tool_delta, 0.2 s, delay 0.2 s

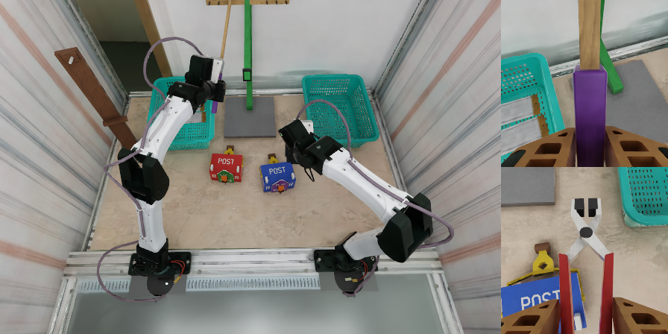R 151 757 487, 6 79 61, 100 -5 -4, 33. L -124 688 708, 20 62 76, 97 2 -26, 16. Camera 950, -1 87 49, 100 1 0

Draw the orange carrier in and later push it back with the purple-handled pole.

R539527534508501497493 L500500500500500500484
